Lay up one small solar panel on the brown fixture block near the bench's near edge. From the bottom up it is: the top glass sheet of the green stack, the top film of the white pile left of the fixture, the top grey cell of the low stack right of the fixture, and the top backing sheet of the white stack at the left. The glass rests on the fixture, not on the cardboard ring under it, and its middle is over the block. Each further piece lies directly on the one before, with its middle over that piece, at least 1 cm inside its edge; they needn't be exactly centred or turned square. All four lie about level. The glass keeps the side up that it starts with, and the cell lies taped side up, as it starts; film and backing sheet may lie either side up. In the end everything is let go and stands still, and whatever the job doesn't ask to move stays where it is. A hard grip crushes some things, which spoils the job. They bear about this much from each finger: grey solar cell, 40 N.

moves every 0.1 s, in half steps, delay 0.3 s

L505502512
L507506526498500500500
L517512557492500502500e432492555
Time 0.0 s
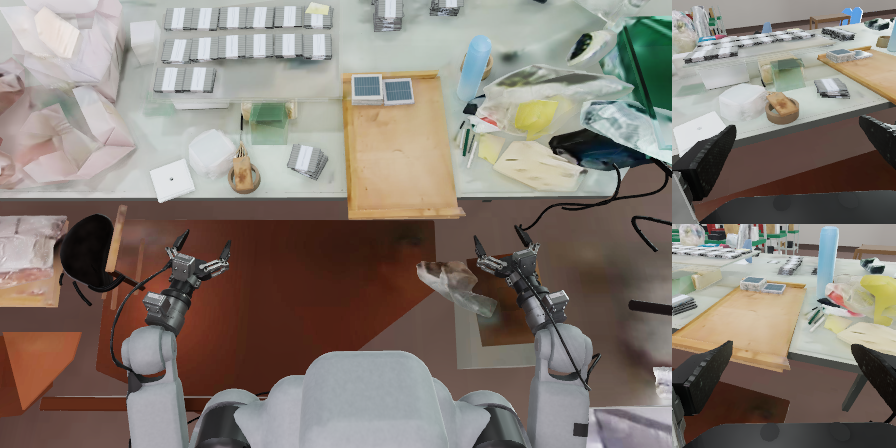C570 R593760345476529593597500525101e603767188 L425761343527530592596498472100e417767190

L526518581490500504500e408488586
L541524604484502507500
L543528618480502505500
L546518628480502505500
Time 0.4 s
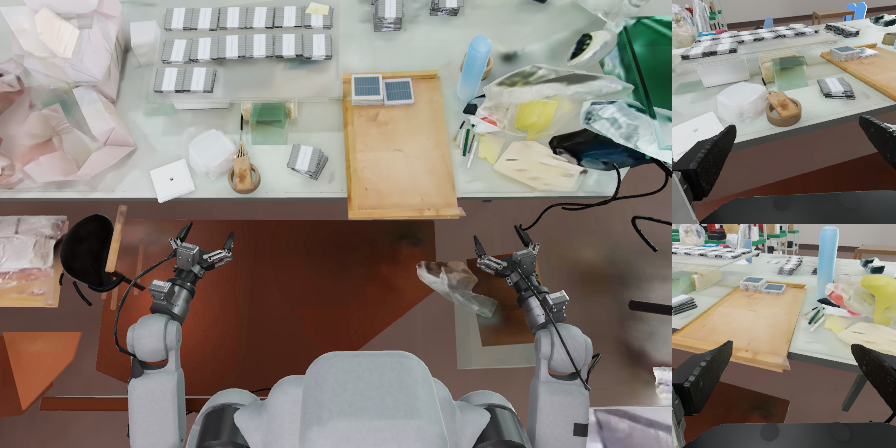C570 R593760345476529593597500525101e603767188 L428763353525534591596498474100e407766201

L540528626476502509500e382386687
L538530626474502511500e423388694
L530530627475500513500
L532526631476500511500
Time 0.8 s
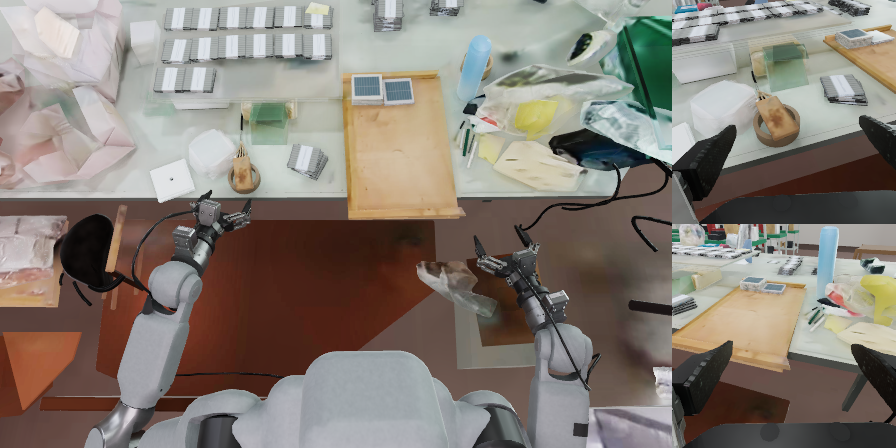C570 R593760345476529593597500525101e603767188 L437768377525548584596495474100e388756232

L532524641476498511500e516396687
L531522645478498511500e538400678
L529520645482498511500e558406666
L515514621490496508500
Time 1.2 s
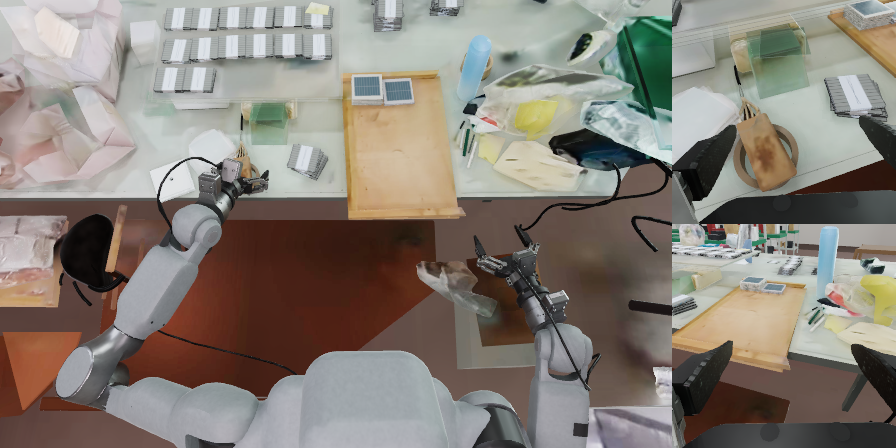C570 R593760345476529593597500525101e603767188 L445775399523563574596495474100e383739266

L508512592496496506500
L505514558
L506508536e519472531
L497504518e505472516
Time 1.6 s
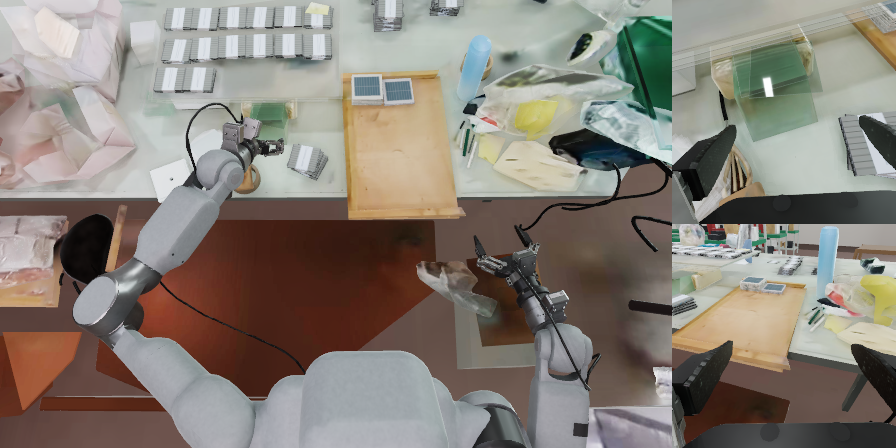C570 R593760345476529593597500525101e603767188 L452778423520570569597498474100e392726291

L494498506
hold
hold
hold
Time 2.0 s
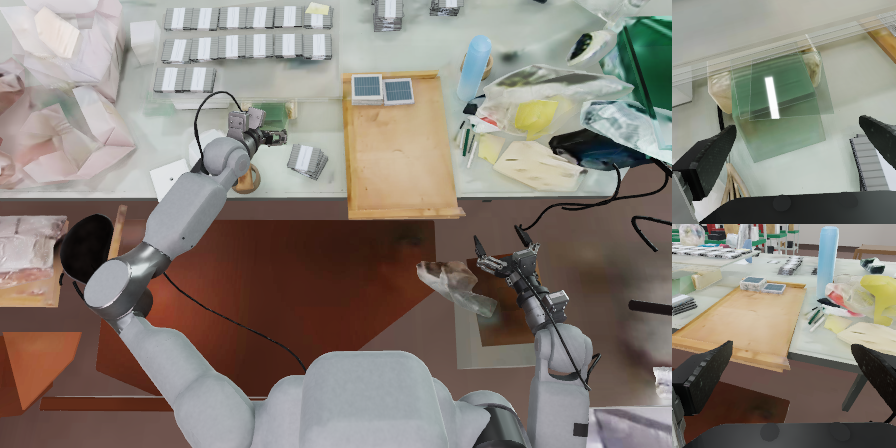C570 R593760345476529593597500525101e603767188 L452779427519570569597498475100e396724297

L503504514
L505508528
L508514544500502500500
L506518550e536474538
L498520534e523468529
L491518516
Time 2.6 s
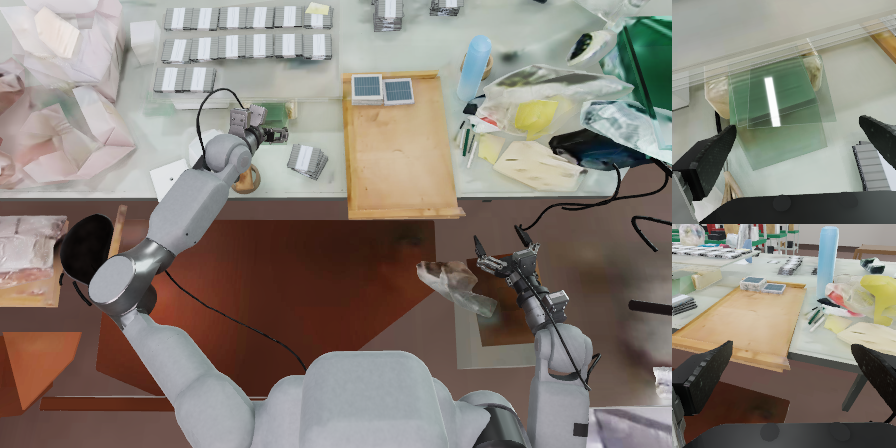C570 R593760345476529593597500525101e603767188 L454781432520570568596498474100e399723299

L494510504
hold
hold
hold
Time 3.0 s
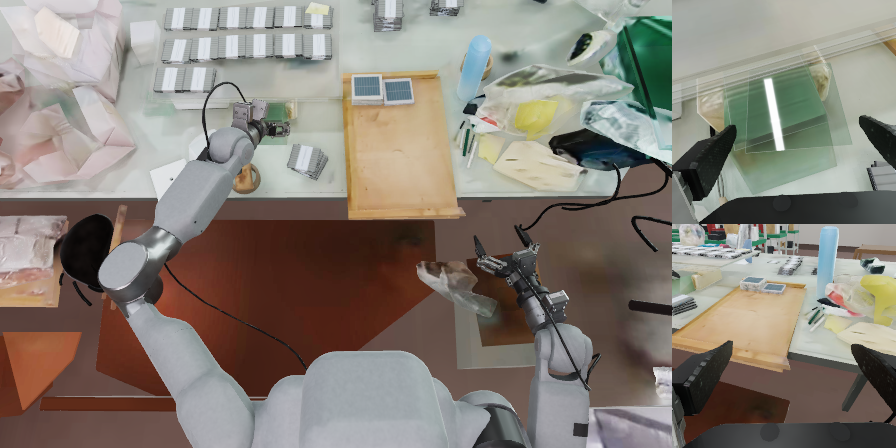C570 R593760345476529593597500525101e603767188 L454784437520570568597498474100e402720303

L502500500500500498485
L500500500500500498485
L500502500500500500489
hold
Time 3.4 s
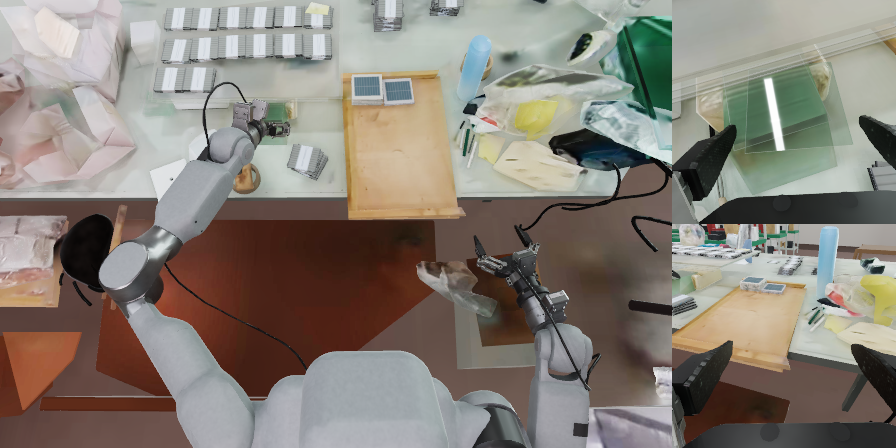C570 R593760345476529593597500525101e603767188 L454784437520570568597498474097e402720303

hold
hold
hold
hold
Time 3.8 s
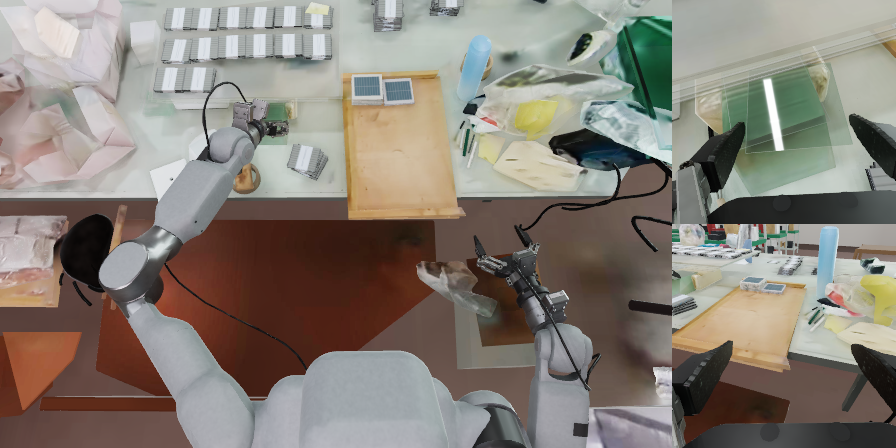C570 R593760345476529593597500525101e603767188 L454783437520570569597498474088e402720303

hold
L500494500
L500486500
L500486500
L502488502e498482502
L504488502e498484502
L500488502
L502490502
L500490502
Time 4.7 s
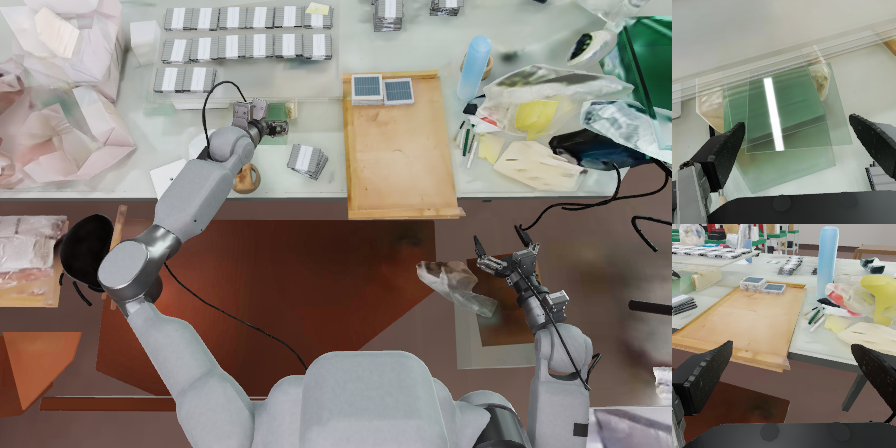C570 R593760345476529593597500525101e603767188 L454783436519571568597498474088e402719304

L500492502
L500496500
hold
hold
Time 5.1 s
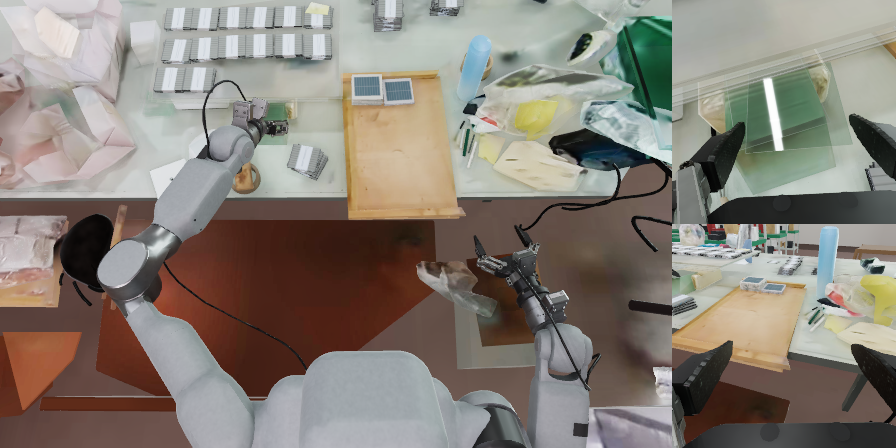C570 R593760345476529593597500525101e603767188 L454782437520570568597498474088e402718304

hold
L495500488
L493500474
L480504445
L476508419498498500500e441484445
L474510411498476500500e450490448
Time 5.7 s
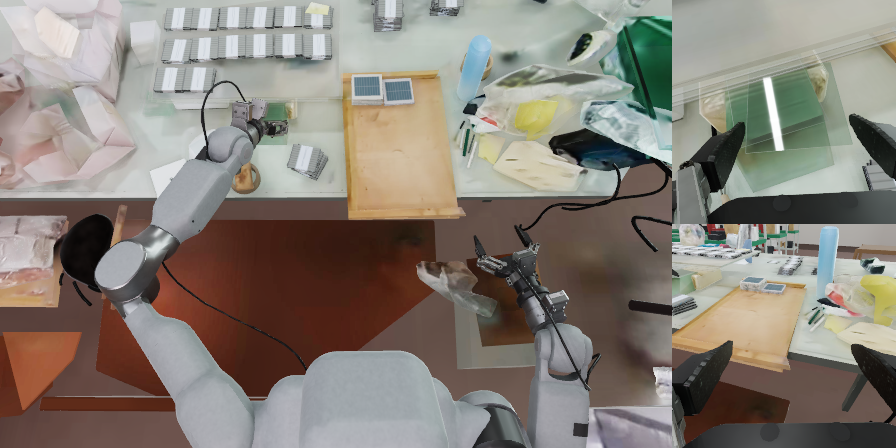C570 R593760345476529593597500525101e603767188 L453781435520570569597498474088e399718301

L480506417500458500500
L501506424500456498500
L497510432498454500500
L493508440498452500500
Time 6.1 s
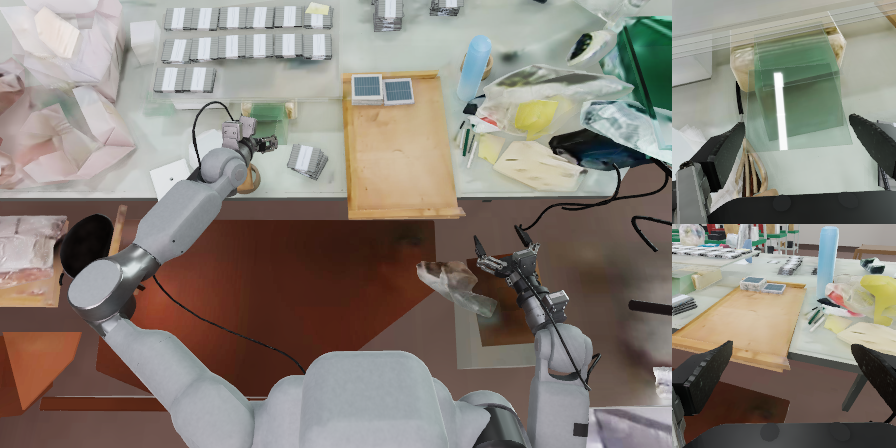C570 R593760345476529593597500525101e603767188 L445782419507570571600498493088e392717294

L501508444498452498500
L497512442500450498500
L495514442500452500500
L493522436498456500500
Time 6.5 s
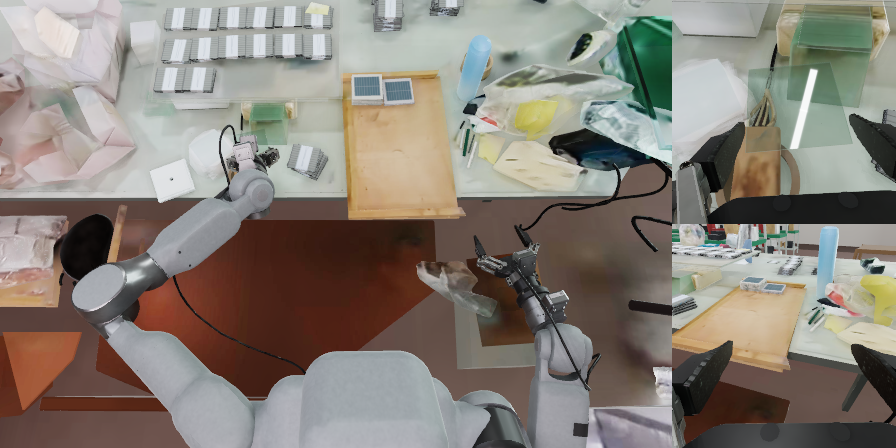C570 R593760345476529593597500525101e603767188 L442783407480570568595498530088e393721295

L489524436498460500500
L492522452498478500500
L495510474
L495504486e494478500
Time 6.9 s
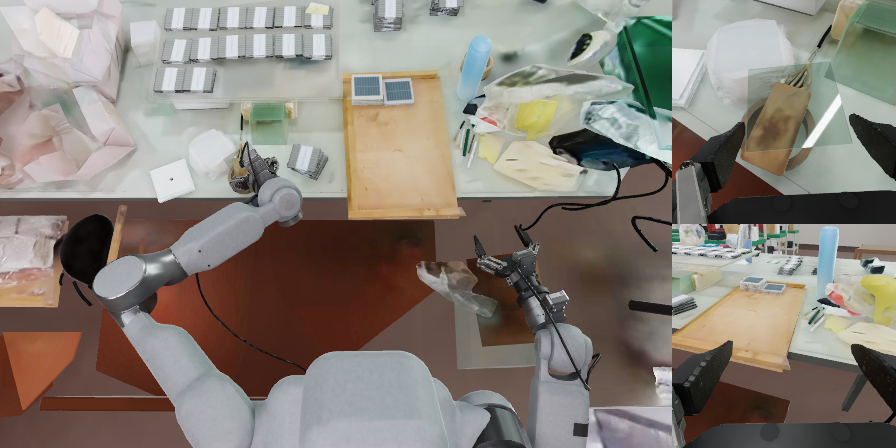C570 R593760345476529593597500525101e603767188 L439787394459571557579497561088e398723299

L496502492e498482502
L498496502
hold
hold
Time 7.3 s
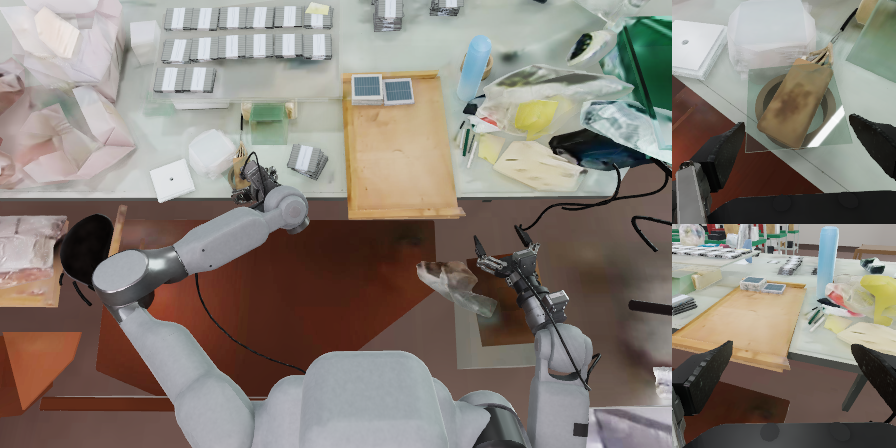C570 R593760345476529593597500525101e603767188 L438788390457571556578498563088e399719301

hold
L500508504
L498518506
L498520506
L500520504e506480510
L502510504e506476510
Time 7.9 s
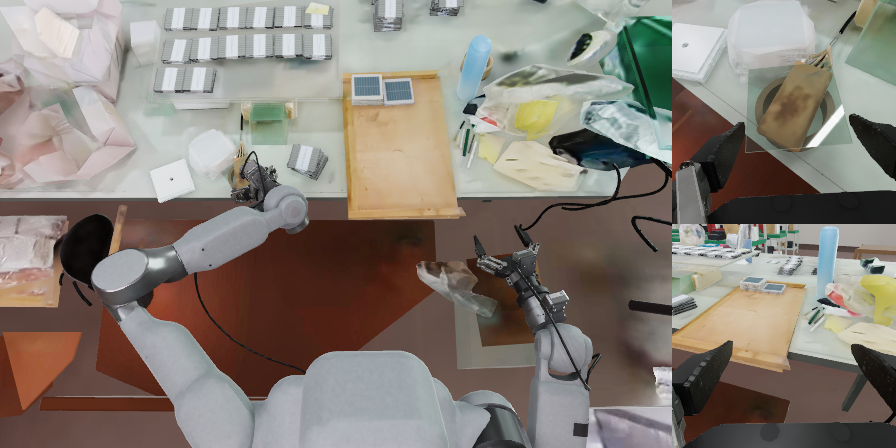C570 R593760345476529593597500525101e603767188 L438789391457570556578497563088e399718301

L498498504
L500500500500500500513
L502500500500500500513
L502500500500500500510
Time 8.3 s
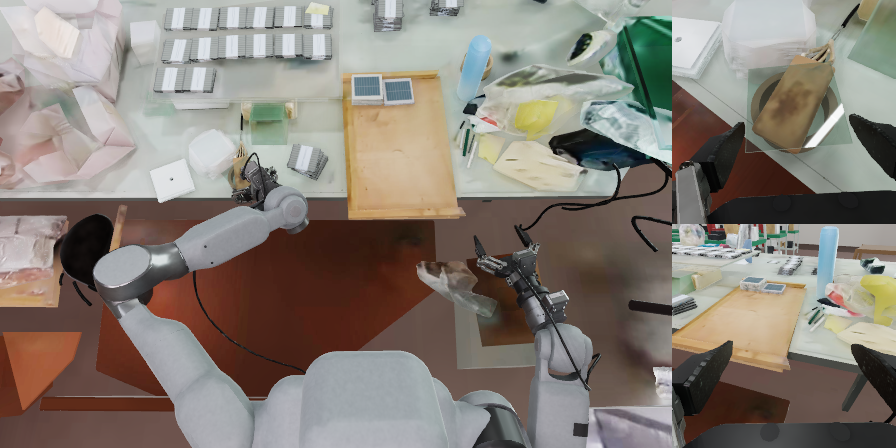C570 R593760345476529593597500525101e603767188 L438791392457571556578498563088e400717302

hold
hold
hold
hold
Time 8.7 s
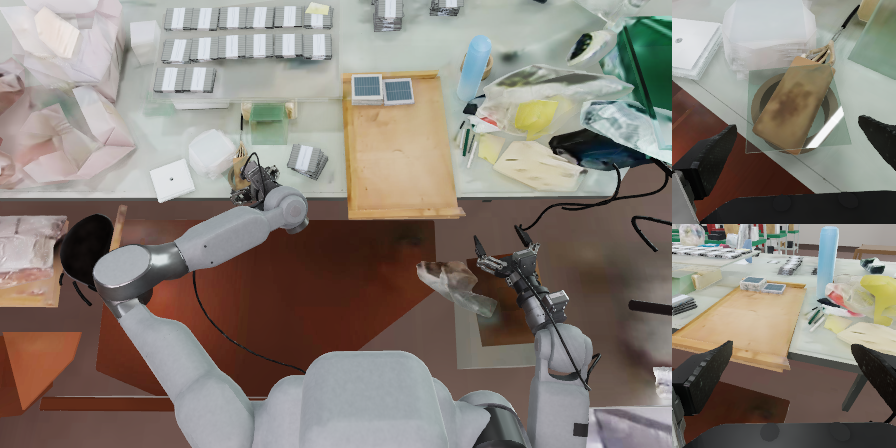C570 R593760345476529593597500525101e603767188 L438791392457571556578498563100e400716302

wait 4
L498488502
L496476504
L483468517500500498500
L471468525498500496500e488460495
L446478544494500494500e486460491
L429484561492502494500
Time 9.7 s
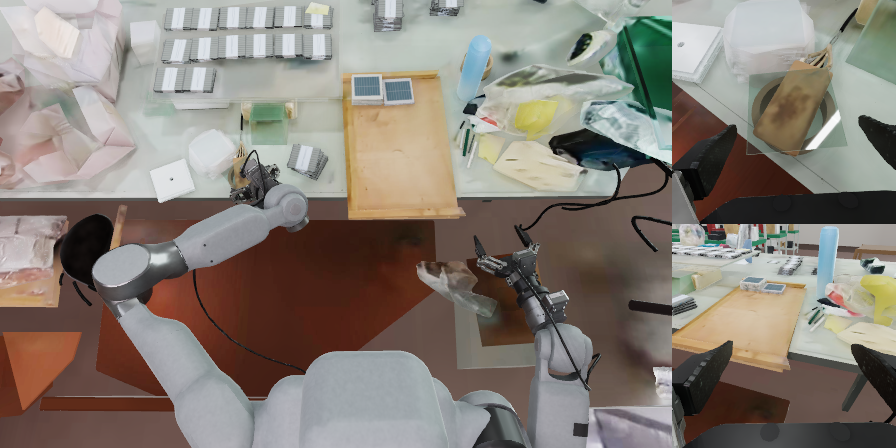C570 R593760345476529593597500525101e603767188 L438788392458571556578498562100e399714302

L405494570490500490500
L401496579487500487500
L407496570492498490500
L421496560496496494500
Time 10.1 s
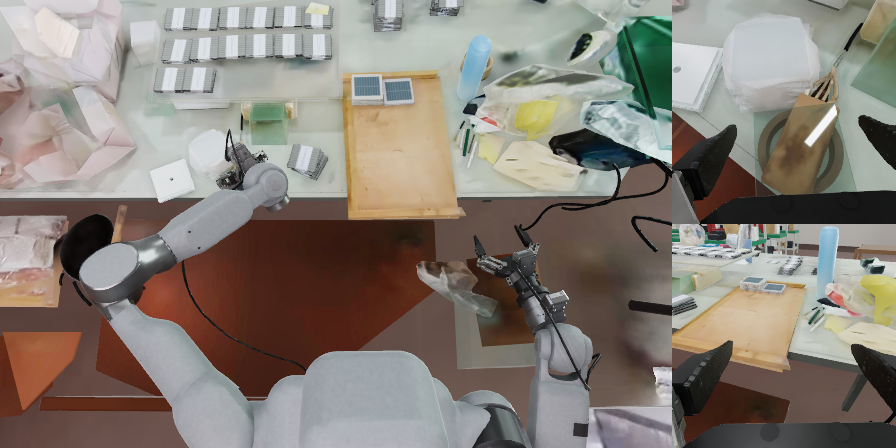C570 R593760345476529593597500525101e603767188 L427786403464578552581498559100e397710301

L456502538
L471500525
L489500513
L494500504
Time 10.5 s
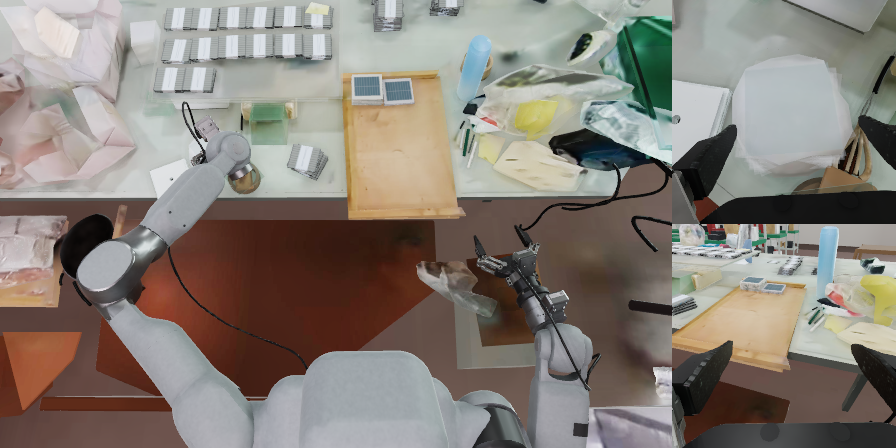C570 R593760345476529593597500525101e603767188 L412786414467582547580497560100e398709301

hold
hold
L500510502
L500518500
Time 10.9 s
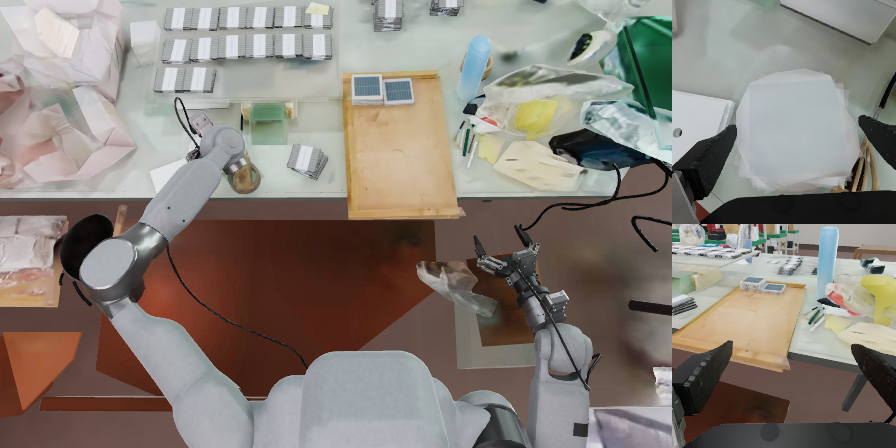C570 R593760345476529593597500525101e603767188 L411786416467582547580497560100e398709302

L500522498
L500518498
L500510500
L498506500
L498504500
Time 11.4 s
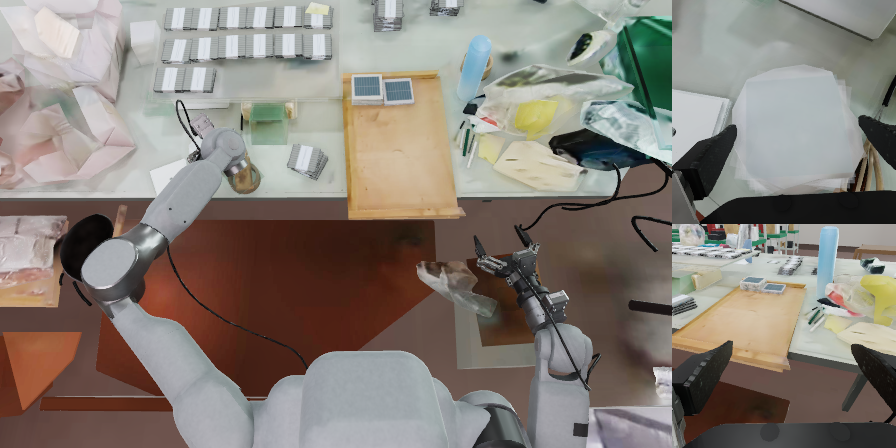C570 R593760345476529593597500525101e603767188 L411789416467582547580497560100e398710302

L500504498
hold
L500504498
hold
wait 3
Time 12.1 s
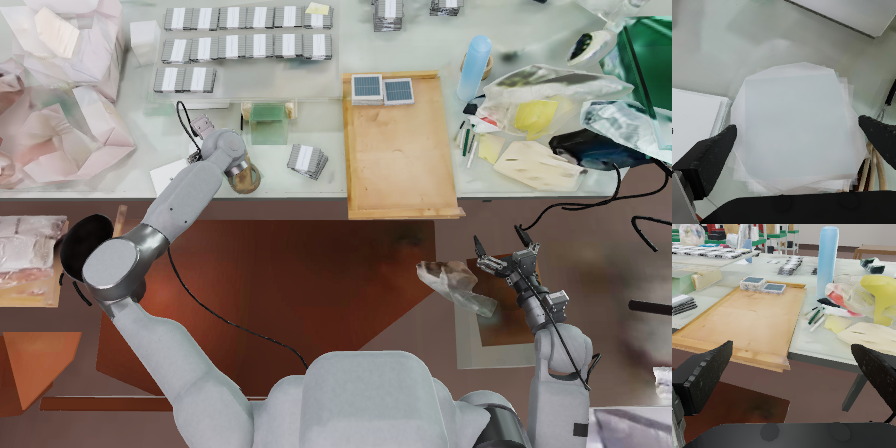C570 R593760345476529593597500525101e603767188 L411789416467582547580497560100e399710302

L500500500500502502487
L498500500500502502487
L500500500500500500490
hold
hold
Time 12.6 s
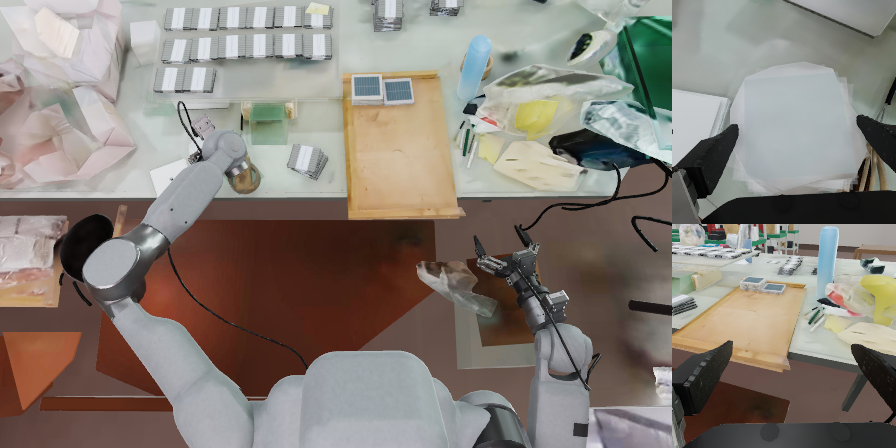C570 R593760345476529593597500525101e603767188 L411790416467582548580498560090e399710302

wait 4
L498494500
L498490500
L498486500
L500482502
L502488502
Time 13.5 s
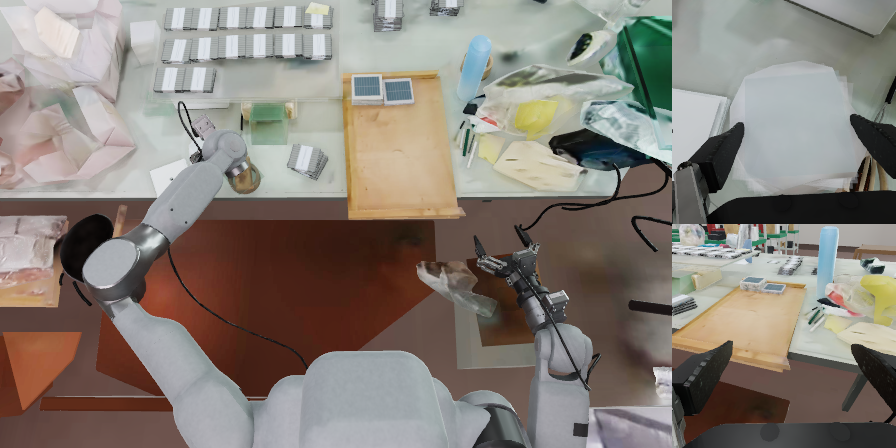C570 R593760345476529593597500525101e603767188 L411789416467582547580498560089e399710302

L504494502
hold
hold
hold
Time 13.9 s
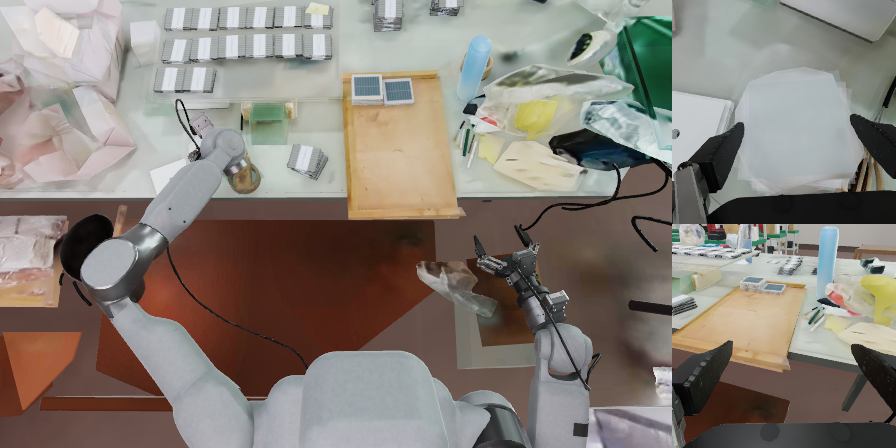C570 R593760345476529593597500525101e603767188 L411787416467582547580497560089e398709302

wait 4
L512496489
L523494479
L552492458500498500500
L575492439500496500500
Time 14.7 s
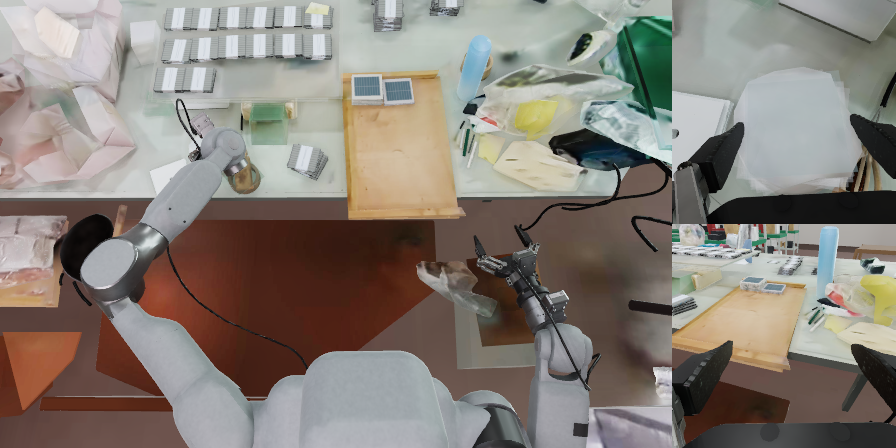C570 R593760345476529593597500525101e603767188 L412787415467582547580498560089e398709301

L593496432500498498500
L589500432500498498500
L568514447
L556528461
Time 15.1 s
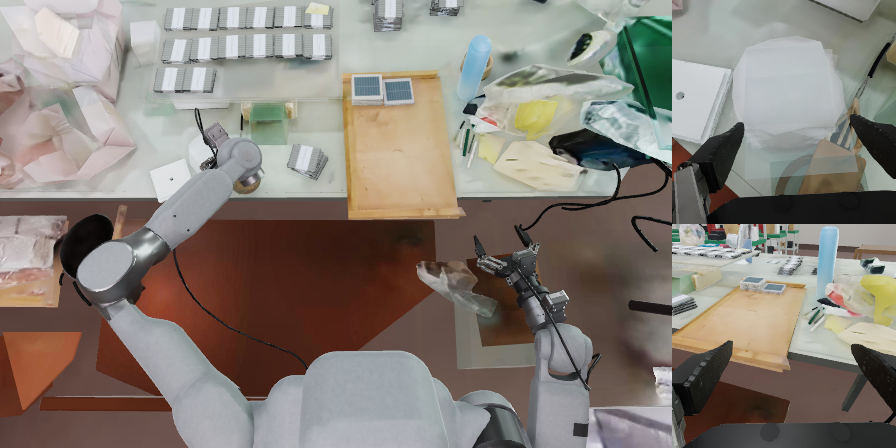C570 R593760345476529593597500525101e603767188 L424786404465582546578498563089e398709301

L529532477
L513528487e508492510
L502516498e506486508
L502502502
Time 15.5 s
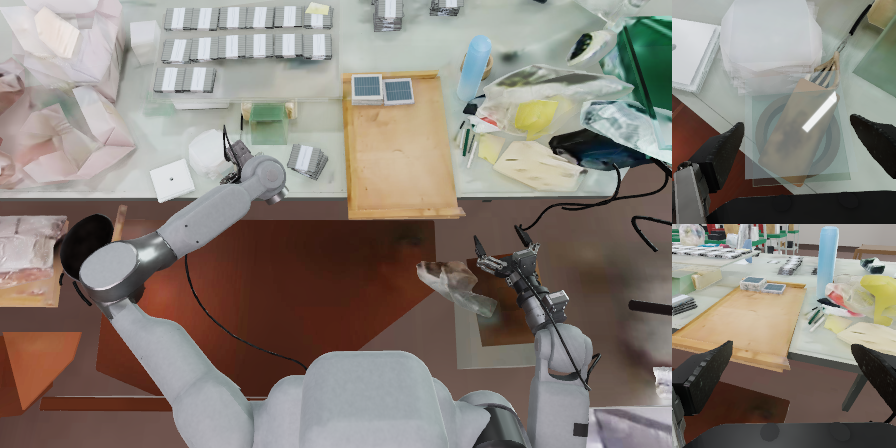C570 R593760345476529593597500525101e603767188 L434789396465582546577497563089e398709301

L502498502500498500512
L502500502500498500512
L500500502500500500509
hold
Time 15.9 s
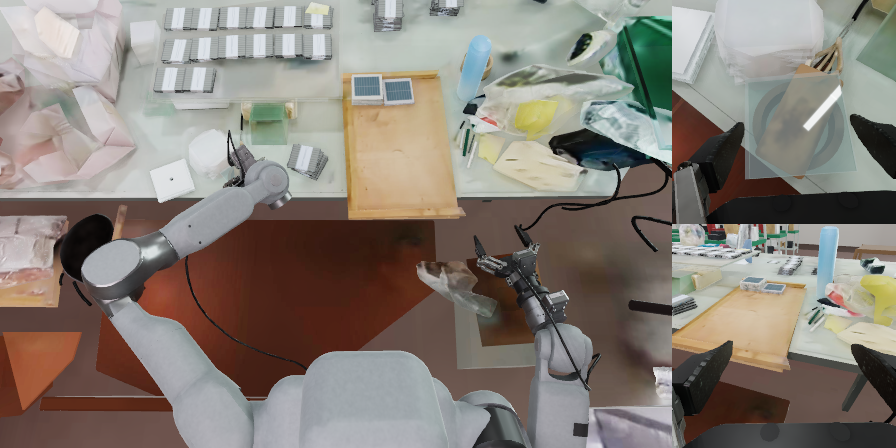C570 R593760345476529593597500525101e603767188 L435791395465582546577498563091e399708302

hold
hold
hold
hold
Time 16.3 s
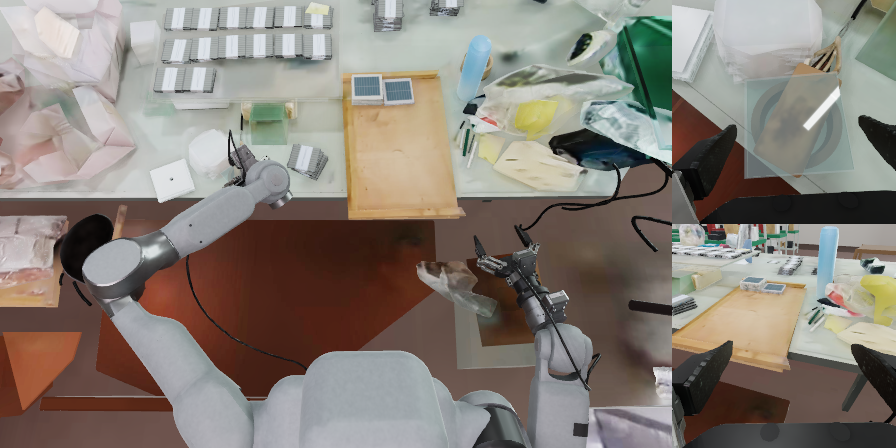C570 R593760345476529593597500525101e603767188 L435791395465582546577498563100e399708302

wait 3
L502490502
L506478502
L524472507500506500500
L545470514500514500500e515470511
L569482519500534500500e510472508
L577490523502548500500
L573502515500550500500
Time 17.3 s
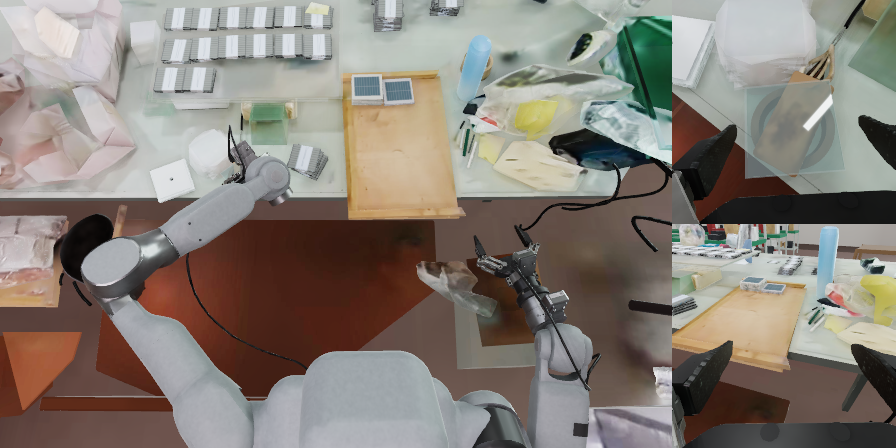C570 R593760345476529593597500525101e603767188 L438786397467582546580498561100e399706303

L565502513500550500500
L563504515500552500500
L559506515500552500500
L563510515500550500500
